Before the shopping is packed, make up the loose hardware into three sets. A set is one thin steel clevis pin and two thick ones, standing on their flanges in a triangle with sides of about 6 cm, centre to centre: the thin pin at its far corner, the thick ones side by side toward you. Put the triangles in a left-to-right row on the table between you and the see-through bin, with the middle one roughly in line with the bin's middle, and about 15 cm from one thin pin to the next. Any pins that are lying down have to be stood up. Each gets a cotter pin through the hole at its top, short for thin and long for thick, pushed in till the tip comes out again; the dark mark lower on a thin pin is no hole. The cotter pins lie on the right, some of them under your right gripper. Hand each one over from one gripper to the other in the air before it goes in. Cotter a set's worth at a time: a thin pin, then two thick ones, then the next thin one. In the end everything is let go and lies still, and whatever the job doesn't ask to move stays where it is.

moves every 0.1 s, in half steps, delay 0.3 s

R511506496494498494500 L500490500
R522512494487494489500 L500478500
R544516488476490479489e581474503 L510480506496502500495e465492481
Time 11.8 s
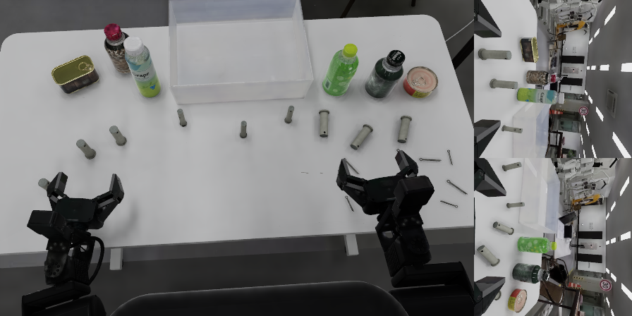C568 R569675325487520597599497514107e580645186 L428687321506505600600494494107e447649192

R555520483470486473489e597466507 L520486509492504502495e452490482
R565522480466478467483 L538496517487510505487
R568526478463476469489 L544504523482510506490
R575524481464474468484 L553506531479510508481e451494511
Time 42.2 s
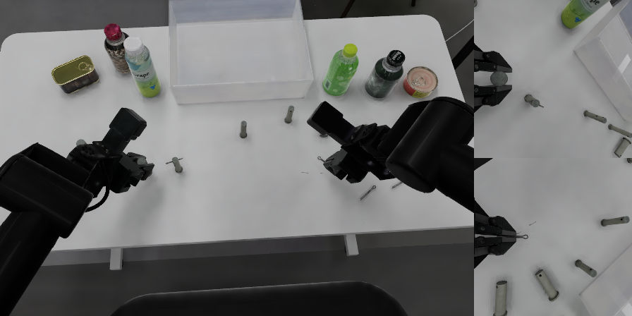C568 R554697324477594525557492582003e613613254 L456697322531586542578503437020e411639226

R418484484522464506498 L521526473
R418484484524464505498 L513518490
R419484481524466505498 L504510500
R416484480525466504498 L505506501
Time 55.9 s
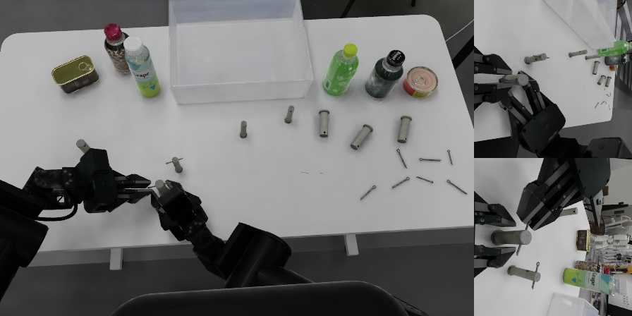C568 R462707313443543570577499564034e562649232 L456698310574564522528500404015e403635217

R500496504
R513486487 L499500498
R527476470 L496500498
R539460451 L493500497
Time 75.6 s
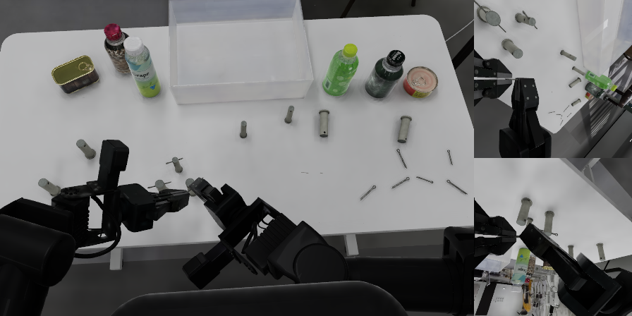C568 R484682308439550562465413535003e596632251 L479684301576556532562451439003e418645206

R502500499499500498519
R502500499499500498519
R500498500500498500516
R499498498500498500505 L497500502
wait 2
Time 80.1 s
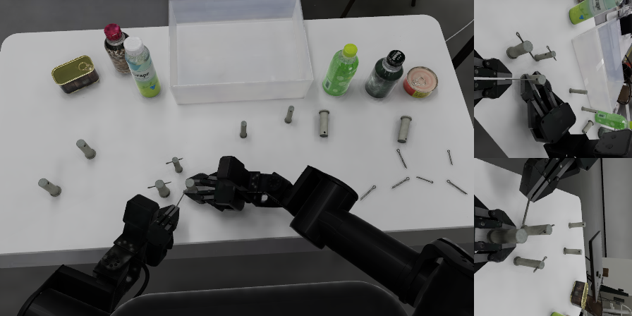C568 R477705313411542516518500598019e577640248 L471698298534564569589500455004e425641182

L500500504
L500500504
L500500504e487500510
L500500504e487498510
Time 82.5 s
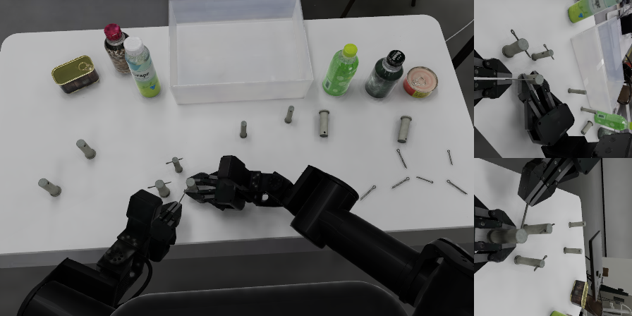C568 R477705313411542516518500598019e577640248 L472698300535564569589500455003e424642185

L499498505
L499500505
hold
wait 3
L497500499
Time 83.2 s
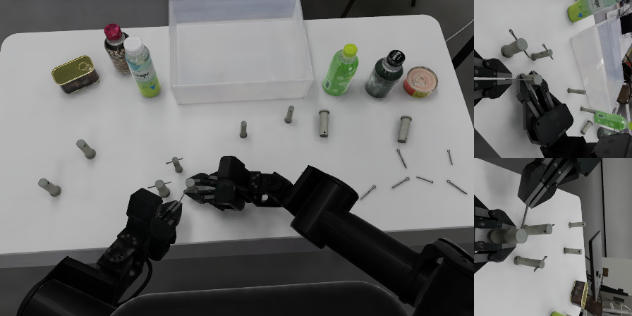C568 R477705313411542516518500598019e577640248 L472698300535564568589500455003e424642185

L497500495
L497500495
L500500496
hold
L502498499
L503498501
L502498503
L502498503
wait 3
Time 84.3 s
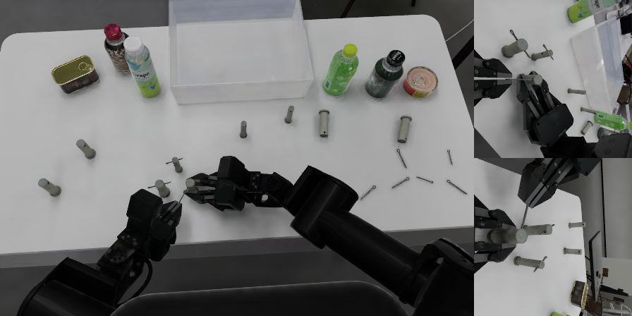C568 R477705313411542516518500598019e577640248 L472698300535564569589500455003e424642185

L505500504
L508502509
L508502509
L508502509
L509502511
L508502509
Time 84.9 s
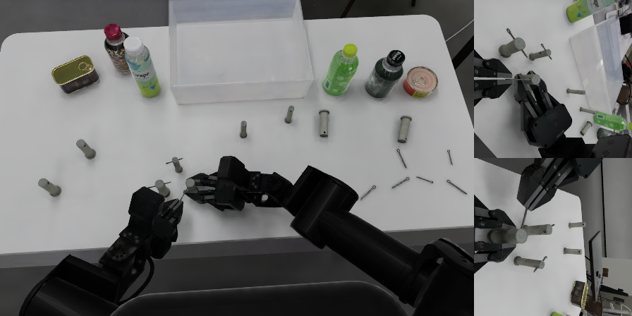C568 R477705313411542516518500598019e577640248 L473698301534564569589500455003e425643186

L508502509
L509502511e494504517
L508502509e491502517
L508502509
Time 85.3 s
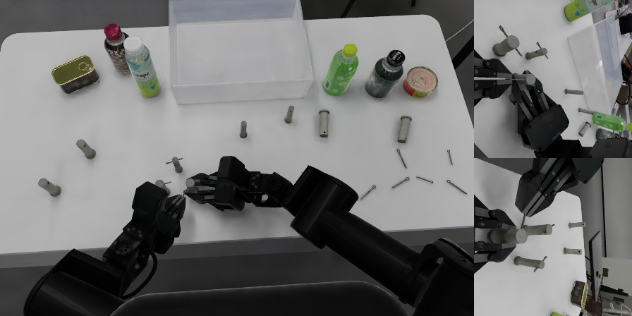C568 R477705313411542516518500598019e577640248 L474698303534564569589500455003e426644188

L508502509
L507502508
L505502504
hold
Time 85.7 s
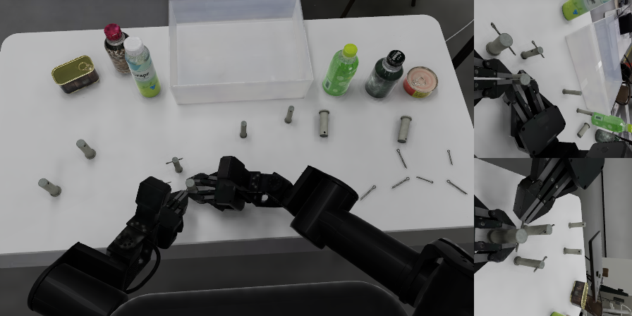C568 R477705313411542516518500598019e577640248 L476698306534564569589501455003e425644192

hold
hold
hold
hold
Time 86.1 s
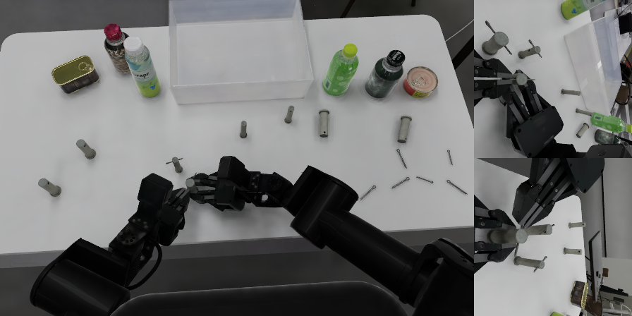C568 R477705313411542516518500598019e577640248 L476698307534564569589500455003e425645193

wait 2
R500500500500500500518 L501502497500500500514
R500500500500500500518 L501500497500500500514
R501500502500500500516 L502500499500500500511
R501494509
R500492507
R499492505
R498494504
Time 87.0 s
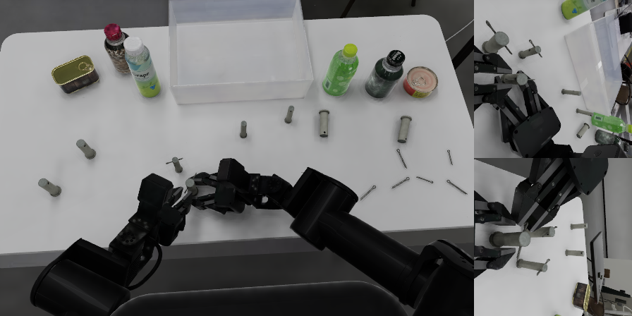C568 R477707312411543515517501598035e577640248 L476698307534564569589500455016e425645193

R519486500 L496498493
R539476495 L494498485
R559460490 L490494483
R564446485 L487488482
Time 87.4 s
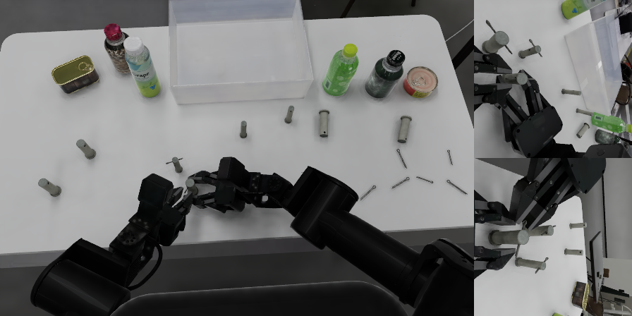C568 R478705313411542516517500598036e579640248 L476698307534564569589500455016e425645192

R569442491497502499500 L489478486
R570446496495506496500 L490472487
R584468504487514489500 L492466491
R597488510481518483500 L493462492
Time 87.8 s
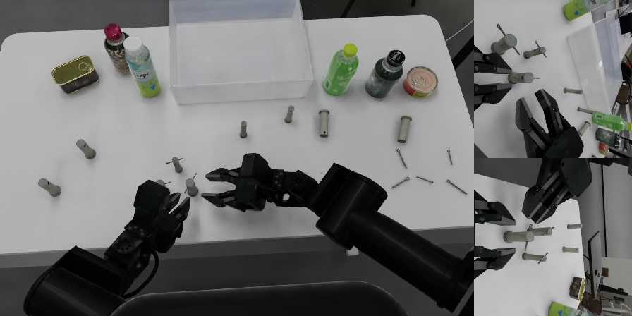C568 R490697311411543516518501598036e592636245 L475697303534564569589500455016e424643189

R616502515476524479500 L503466501500498500500
R625502519476526479500 L511476510501494502500
R632502522476528479500e548466476 L523484523502490499500
R632504522476530479500e541470478 L530488531503488498500
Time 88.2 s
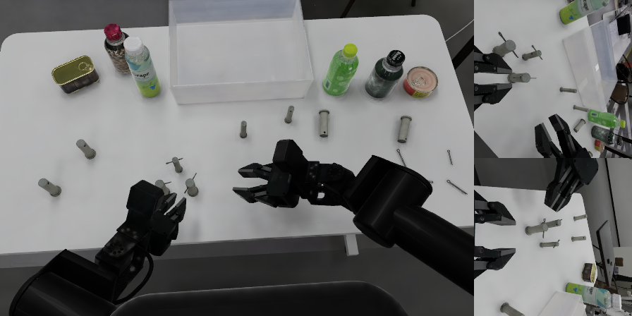C568 R505693312416551519527508596036e606630242 L474691301534564569589500455016e423642187

R630504523477532481500 L537496539502486499505e538522533
R632506522479530480500 L543502542502486499505e539522542
R632506522479532480500 L549500548504486500506
R635506524478534478500 L549500548503484498500
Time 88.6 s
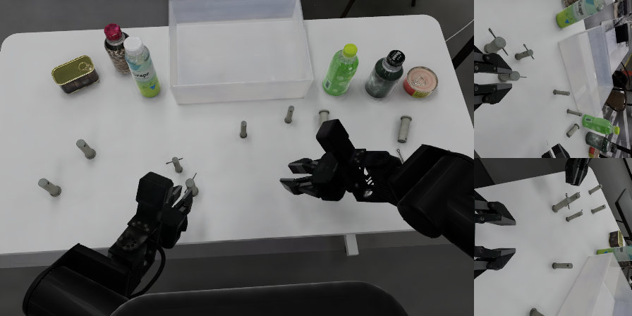C568 R535694317431568525551520584036e617622238 L478688305528564572593501463016e430645190

R635506524481534479500 L553500550503484498505
R635504527481534479500 L551500551503484498500e541514553
R635504524481534479500 L551498551505484497500e531510556
R634502525483536480500 L548498553506484499500
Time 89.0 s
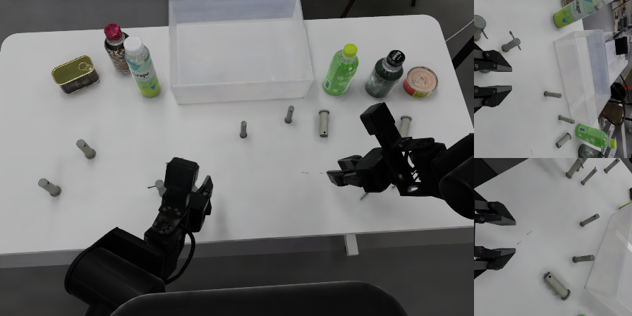C568 R562696321449581527571523566036e622616237 L487689314520563575596501474023e440649198

R635504524483536480500e491500517 L551498551506484499500
R634506522483536480500e487504524 L552498548506484499500e539502554
R626504525487538482500 L545498545505486497506e512500560
R631504524488538479500 L537498543504490500506
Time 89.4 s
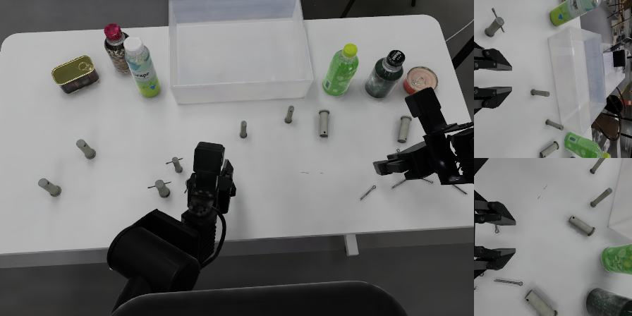C568 R589698325469592525588518543036e622612240 L496690323510561579599502486025e449651207

R620504522489534481500 L529496536504492500505
R605504519491530485500 L529494529503492498500
R577504512493524488500 L520496525504494500500e494496541
R556504508494518490500 L518496522
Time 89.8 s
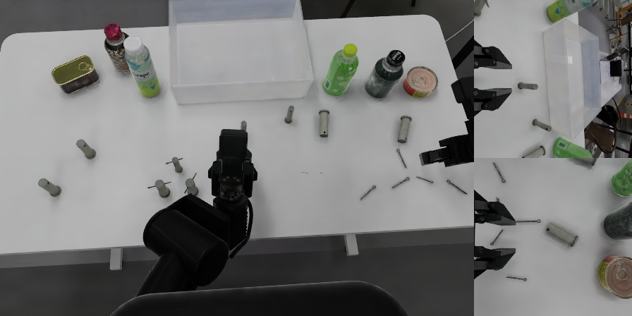C568 R616699329489597521598508517036e619612247 L504691330503559581600501496031e454651216

R528502504497508495500 L505498513
R507500500 L501496506
L499496505
L499496505
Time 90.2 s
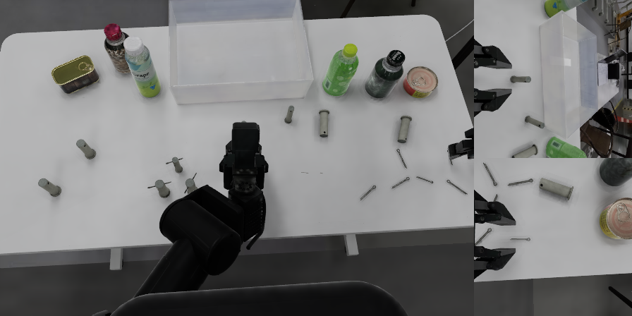C568 R631699332500598518600500502036e615610254 L508691334501558582600501499032e454651223

L499496505
hold
hold
hold
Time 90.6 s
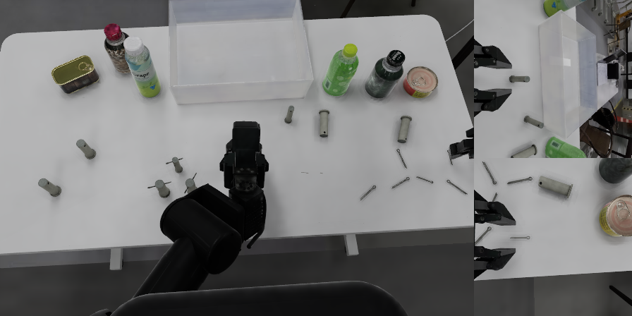C568 R632699332500598518600500502036e615610254 L508691334501558582600501499032e454651223

hold
R500512500500500500490 L499510514
R500524500500500500490 L500520531
R497536499498500501483 L499532549
R496540498498500501488 L502538562e496484572
R499534498500500500492 L502534555e496482568
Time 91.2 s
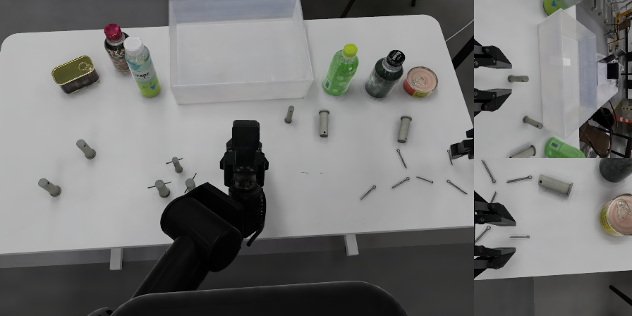C568 R632701332500598518600500502031e614610255 L508692336501557582600500499032e454650225

R499526498 L497524546
R501522497 L499518533
R498518497 L501514525
R499510498499500498483 L504506514500498500468e495490526
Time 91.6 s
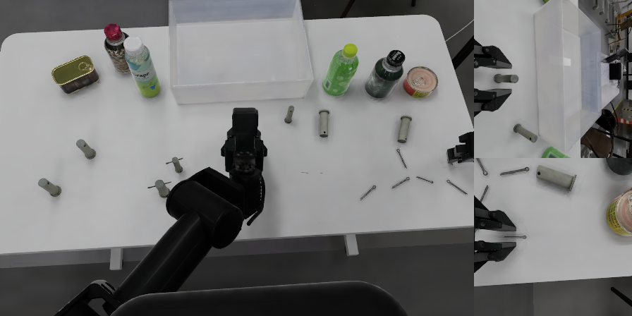C568 R632707332500598518600500502017e611612257 L508699346501557582600500499032e454648236

R498504501499500498483 L503500505500500500468e493494516
R497502499498500501492 L501498502501502502479
L499502498500500500486
L499500498500500500486
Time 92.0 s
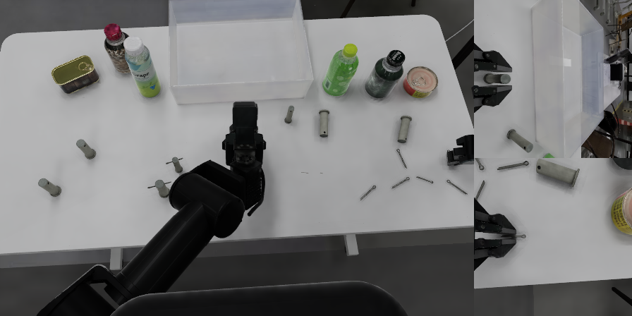C568 R632710332500598518600500502005e610613257 L508702351500557582600500500017e455646241

L499500498500500500486
hold
hold
hold
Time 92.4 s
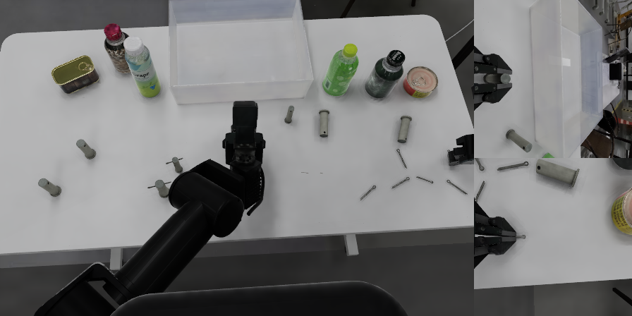C568 R632710332500599517600500502002e610613258 L508701351500557582600500500014e454646242

hold
R499484498 L499484487498502501490
R499466498 L501468474498506501490
R490450503503498501499 L503472470497518499490
R479448503504494500499 L502486468494528501490e425492510
R462462502508478502499 L499496470493542504490e405482524
R455474499510468506499 L498492478496554505490
R439486492512460505499 L495492475499556503490
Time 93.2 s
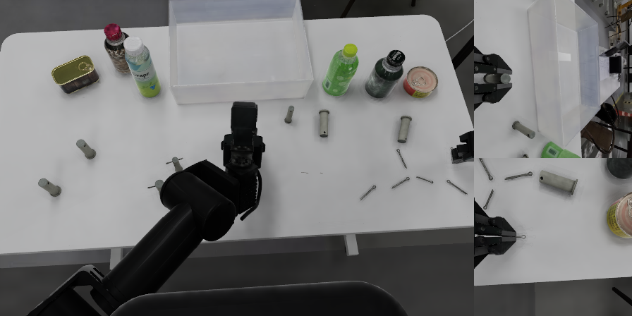C568 R630703331500599517600500503002e614611255 L509697346507559580600499491014e447646240

R427488490514454503499 L495492473501556502490
R416490487514452503499 L496498470503556501490
R417490486515452502499 L496498474504556500490
R417490486517452501499 L495498480505550497490
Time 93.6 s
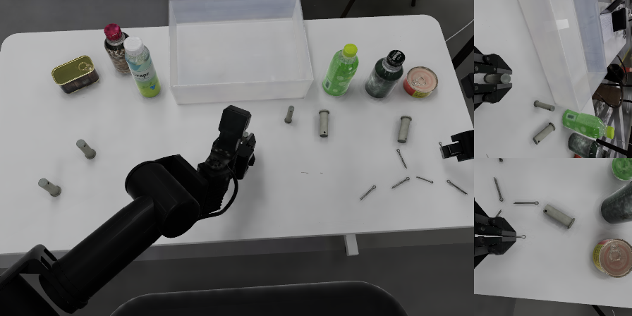C568 R620698331492597524597501526002e620610247 L510696339536561570589499455014e430642244

R419490485517454501499 L494498485507546496490
R416490485517454501499 L493512476506530499490
R417490486519454500499 L494524466504514500490
R415490486522454501499 L500526469
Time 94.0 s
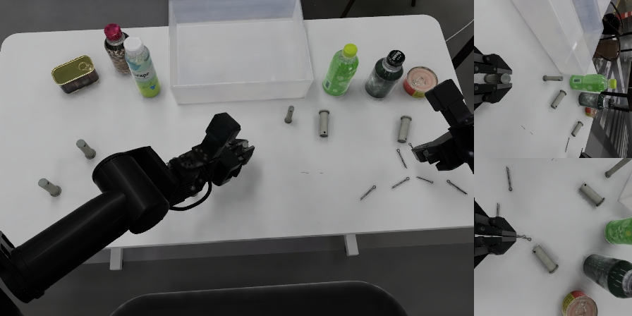C568 R603695330481593531583498556002e625608240 L510696333562559552565499424014e418636247

R416490485523456500499 L500526484
R418492484522456498499 L501514497
R416492485522458498499 L503508498
R417490486524458497499 L503502498499500498515
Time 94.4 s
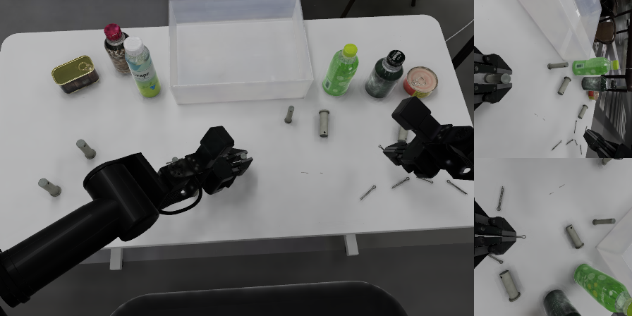C568 R586692329470588538560487579002e627607236 L509700328567557547557501418014e415634246

R417490486527458498499 L503502498500500500515
R415490486527460498499 L504500500500500500513
R415490486527460498499 L503500498
R413488487528460497499e487526498 L492486491
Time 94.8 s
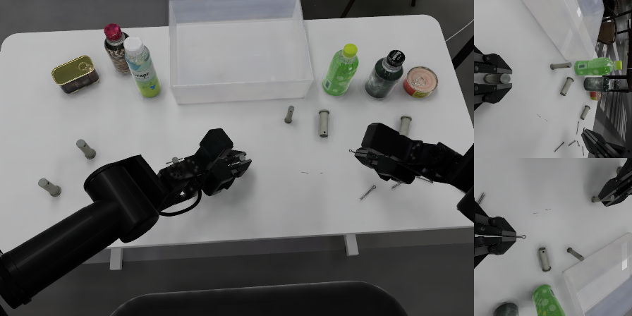C568 R569690327460581543533470589002e628607234 L509701328567557547557501418019e416635246

R417488489530462496499e485528502 L481474483
R414488488531464498499 L463462473
R417488489531466498499 L458452465
R418490488532466495499 L471460466489496493500
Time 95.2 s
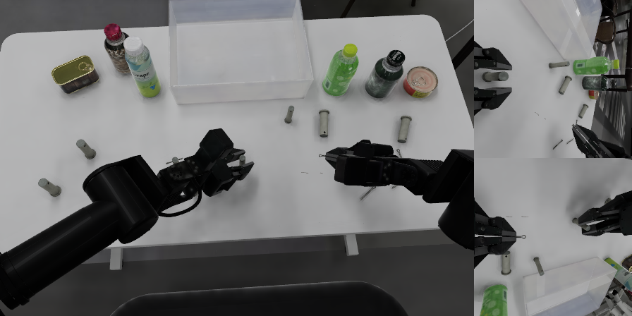C568 R555688325450574546509452587002e626610234 L509700327567557547557500418027e415634246

R419488490534466494499 L485474471476492484500e480498475
R418488491535468496499 L495478468466490478493e490504476
R419488493535468496499 L499476463460486475493
R429490491530472496499 L501476462460486480492
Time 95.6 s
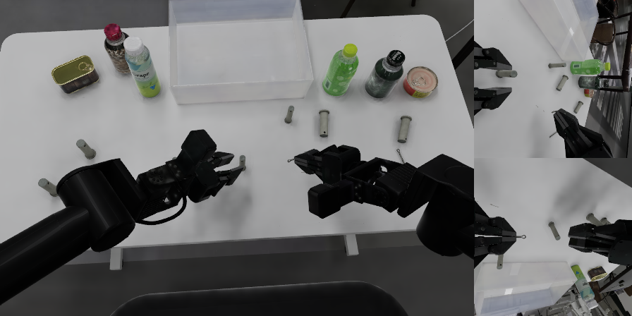C568 R537685323440564548487433573002e623615236 L503691322568557546558497419027e406630242

R440490494527478495499 L502478464461488481495
R456494496521484497499 L501482474472492484495
R462494495517486497499 L497488483480494491500
R481498500509492499499 L497496490489498497500
